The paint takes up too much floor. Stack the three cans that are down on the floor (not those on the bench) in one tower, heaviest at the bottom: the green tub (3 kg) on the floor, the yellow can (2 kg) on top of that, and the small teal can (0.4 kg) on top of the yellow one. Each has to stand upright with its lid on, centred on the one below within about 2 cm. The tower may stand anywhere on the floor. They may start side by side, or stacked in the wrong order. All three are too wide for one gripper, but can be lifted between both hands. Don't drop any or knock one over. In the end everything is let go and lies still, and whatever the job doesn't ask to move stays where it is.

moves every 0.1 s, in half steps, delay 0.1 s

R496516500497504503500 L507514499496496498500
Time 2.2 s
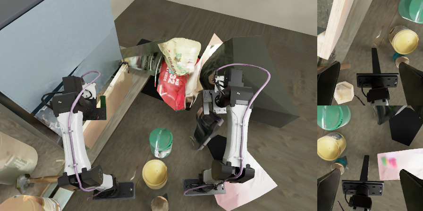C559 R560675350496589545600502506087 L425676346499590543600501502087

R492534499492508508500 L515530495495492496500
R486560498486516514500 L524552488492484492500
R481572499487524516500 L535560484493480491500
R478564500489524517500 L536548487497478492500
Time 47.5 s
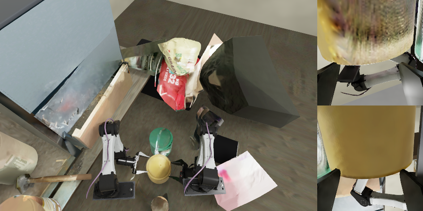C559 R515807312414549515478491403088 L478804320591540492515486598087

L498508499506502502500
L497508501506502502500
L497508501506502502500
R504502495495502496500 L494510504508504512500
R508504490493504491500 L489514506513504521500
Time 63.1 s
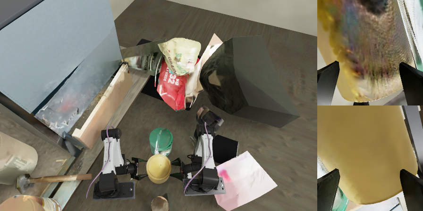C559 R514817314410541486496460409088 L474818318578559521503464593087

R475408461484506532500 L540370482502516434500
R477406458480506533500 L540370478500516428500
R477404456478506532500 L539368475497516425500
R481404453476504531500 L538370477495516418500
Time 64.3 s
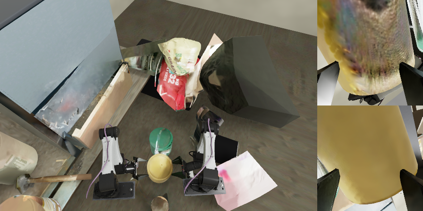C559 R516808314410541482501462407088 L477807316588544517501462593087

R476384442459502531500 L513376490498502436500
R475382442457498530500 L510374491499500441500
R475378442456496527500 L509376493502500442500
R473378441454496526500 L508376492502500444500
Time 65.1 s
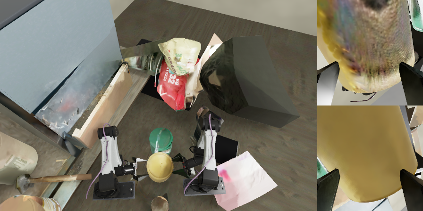C559 R516797315411539476508463408088 L478797314590538522494462592087

R473378441454500522500 L506376490501504451500
R473378441454500522500 L506376490501506451500
R473378441454502522500 L508376490499508452500
R473380441452502521500 L508378490499508452500
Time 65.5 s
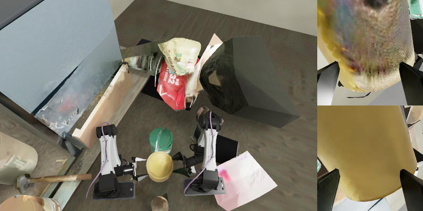C559 R516790315412540475510463407088 L478790314590538523492462592087

R473380441452504521500 L507378488497508451500
R473380439452504521500 L508378486495508450500
R473380441450504520500 L508378486495508450500
R475380442450504522500 L508380486493506449500
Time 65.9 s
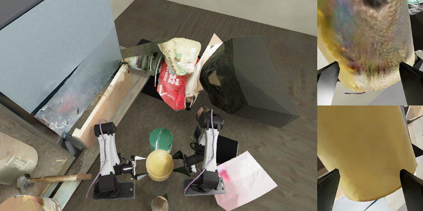C559 R516784315412540475510464407088 L477783314590537523493462592087

R475380442450504522500 L509380484492506451500
R474380444450504522500 L509378484492506451500
R474378444450504520500 L508378486492508451500
R473380445452504521500 L508378486492508451500
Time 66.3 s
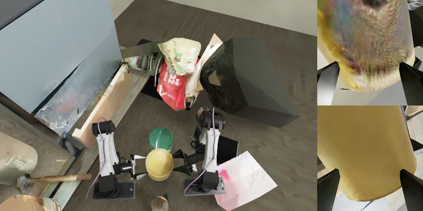C559 R516777315412540475510463407088 L477776314590537523492462592087

R473382445452504521500 L509380484490506450500
R473382445452504521500 L507382483490506450500
R473382445450504520500 L508384482490504452500
R472382447450506520500 L508384486487504453500
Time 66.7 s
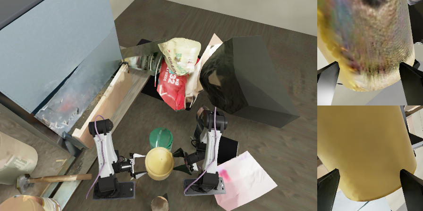C559 R516770315412540475509463408088 L477769314590537522493462592087

R473382452450506520500 L508386486487504453500
R471384460448506520500 L509390495484504456500
R471384466449506518500 L511392500481504457500
R469386485453504519500 L512396518483506458500
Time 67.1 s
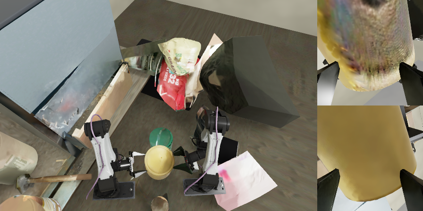C559 R516763315412541475509462408088 L477762315590538522493462592087

R468390499455506520500 L515400532483508458500
R468398519457506521500 L517408553487512460500
R467406538460504522500 L520414571491514459500
R466414529462506523500 L521422559492516458500
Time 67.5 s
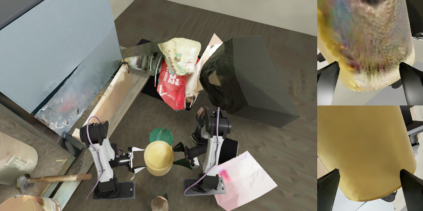C559 R516757321413542474508461408088 L477757321589539522493463593087

R464418535462506523500 L526426563494518458500
R462422538460506524500 L531430567494520458500
R462424529461504527500 L530428558496520457500
R459430537462504529500 L533432566500522459500
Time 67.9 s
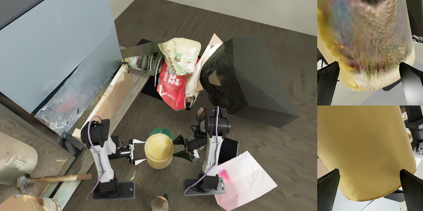C559 R516755332414544474507461408088 L477756332590538521493464593087

R456436538459506531500 L538440566499524461500
R455438525456506532500 L539442553497524462500
R453438530461504531500 L541442563502524464500
R451436540463504532500 L548442568504524465500
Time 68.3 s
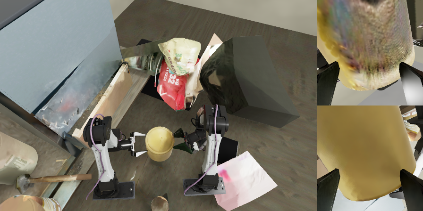C559 R517756343414544474507461408088 L478756342590537520494464593087

R448436526461504531500 L547442559504524465500
R447438534467502532500 L551444569511522470500
R444440540469502533500 L556444573513522473500
R443440528467502532500 L556444563513522473500
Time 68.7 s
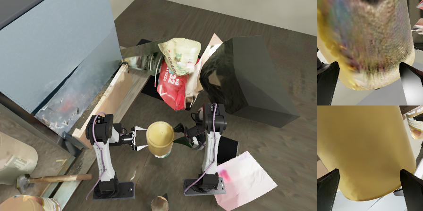C559 R518757352414543473508460409088 L479757352591537520493465593087

R441450523472502532500 L557450561518522477500
R439458516472502532500 L559452555521520481500
R439476505473502532500 L559458544523518486500
R440488494476502531500 L560462532526516489500
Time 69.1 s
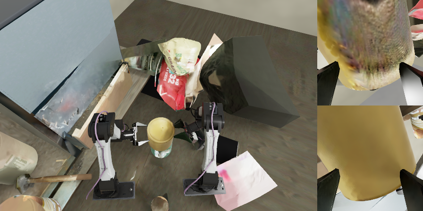C559 R519761360414543473509461408088 L480760359589540522493464593087

R443484481477500525500 L556460521523518486500
R449490472480496518500 L554466516522518488500
R461496475483494510500 L544478514520514493500
R468502478486494507500 L538488514517510496500
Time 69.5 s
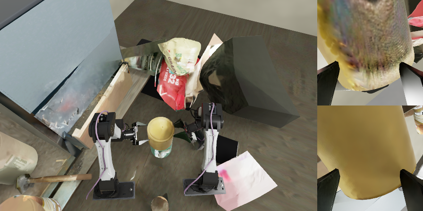C559 R519762362411539475509461408088 L480762361587543524492465593087

R474506478487494505500 L531496513515508500500
R480510481488494504500 L530500512513506501500
R484512482490494502500 L525504513512506503500
R488514486491494501500 L521508511509504504500
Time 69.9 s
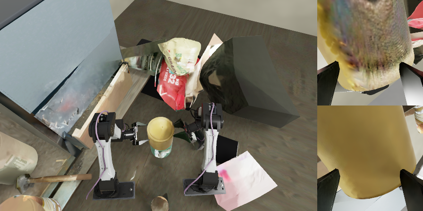C559 R519762362411538476508460409088 L479762361586544525491465593087

R492516488494494500500 L517512511508504506500
R496518490494496498500 L513516510508502508500
R501520492495496496500 L509520510505500509500
R504520495497496497500 L507524509504498510500
R503520493497496497500 L507524509504500510500
R502520494497496497500 L507524509504500510500
R503520493497496497500 L509524510504500510500
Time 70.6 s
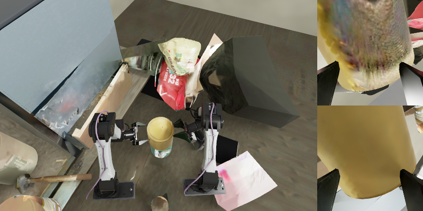C559 R518762362411538476508460409088 L479762361586544525491465593087

R503520493497496497500 L509522510504500510500
R502520494497496497500 L509522510504500510500
R502520494497496497500 L507524509504500510500
R502520494497496497500 L509524510504500510500
R502518494495498496500 L509522510504500510500
R502516494495498496500 L509524510504500510500
R504512495498496495500 L509524510504500510500
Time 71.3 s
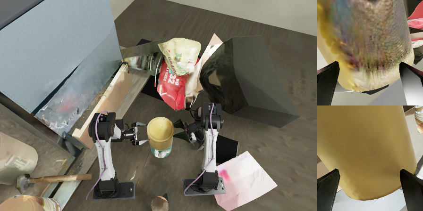C559 R518763362411537476508460409088 L479762361586544525491465593087

R504510495498496495500 L509522510504500510500
R502506494 L509522510504500510500
R502502494 L509522510504500510500
R502502494 L509522510504500510500
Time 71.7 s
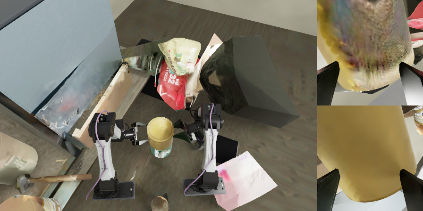C559 R519764362411538475509460409088 L479762361586544525491465593087

R502502496 L509522510504500510500
L509522510504500510500
L509522510504500510500
L509522510504500510500
L509522510504500510500
L509522510504500510500
L509522510504500510500
L509522510504500510500
L509522510504500510500
L509522510504500510500
R507492499 L500508506503500508500
R512486498 L491498505502500505500
R516482498 L488488504
R515480500 L488486504503500503500
R520468504 L481478503
R527456509505502504500 L473476502
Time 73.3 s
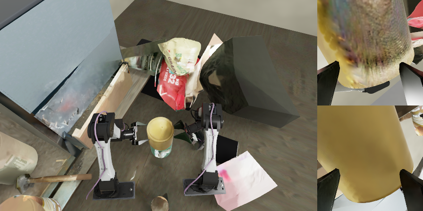C559 R520764360413540472509457410088 L479761361586545525492464593087

R526452511507504505500 L473476502
R524448514508504506500 L472478506
R517452522514506508500 L479488504
R514454530517508507500 L485496505
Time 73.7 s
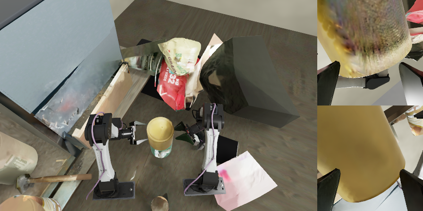C559 R522764357414540467511452413088 L476757360586545525493463593087

R511458535518510508500 L488498508
R511458537520510508500 L488496512
R510458539520510508500 L488496512
R510458539520510508500 L488496514
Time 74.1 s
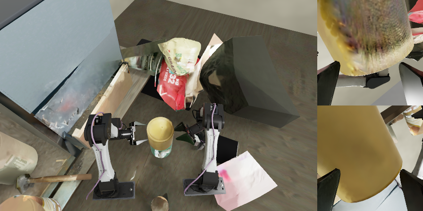C559 R522763356415539466512451414088 L476757359586546524493464593087

R508462538518510508500 L490496513
R502472531514510508500 L492496514
R498484521508508506500 L497496512
R496496509503504503500 L499496508
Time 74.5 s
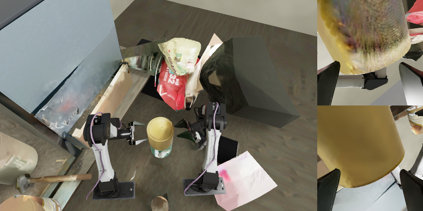C559 R524758360413540471510458410088 L475757360586546525492464593087

R498500504
hold
hold
hold
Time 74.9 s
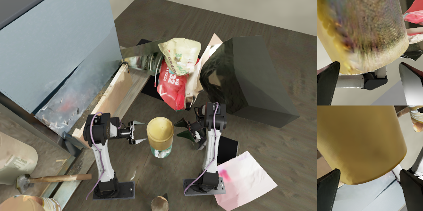C559 R524758361412539473510459409088 L475757360585545525492464593087

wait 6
R510500482502496496500 L494502484499496502500
R519498465504492491500 L487506469497492503500
R528494438506488485500 L483512443492486508500
R535492417507482479500 L482520430491482511500
R537494407507478477500 L481524427491480516500
R529502432508480482500 L483524458496484516500
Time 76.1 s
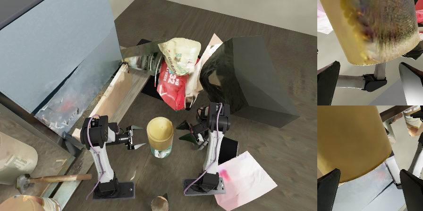C559 R527754353415544471511460409088 L473756351584547527488467594087

R517506427508478482500 L484526465498484516500
R506508418507474479500 L487530464497484518500
R501502399506472476500 L487536447492482518500
R503504425506476481500 L489530465493484517500
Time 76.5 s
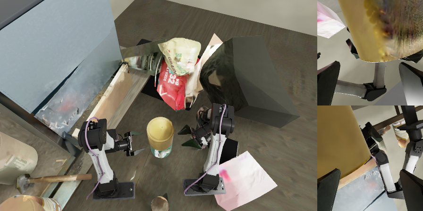C559 R529752342421551466515462409088 L472758343580551530484469594087

R493506430508474480500 L488532476495486517500
R478510424508470480500 L491532479497486518500
R467506404507466477500 L492536468492486518500
R478508432503474482500 L494532474494488515500
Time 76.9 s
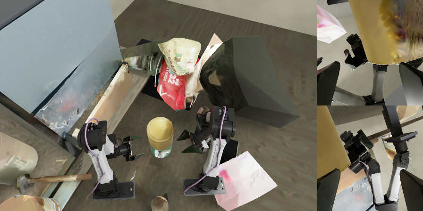C559 R527750331430559460523466409088 L471761337576556533481471594087

R475512440504478480500 L495536481494490515500
R467518439505476478500 L498540480491492516500
R455514421506472476500 L500548470487492516500
R448516426507470477500 L502554464482494516500
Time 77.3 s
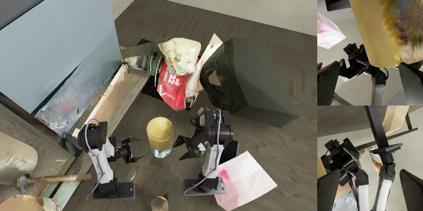C559 R521749321441566454533468411088 L470763336572559536479469593087

R446522436509472478500 L502558464482494516500
R450528444507476477500 L501556468485494515500
R447534450509476478500 L500556470485494515500
R445540455511476479500 L500556474485496515500
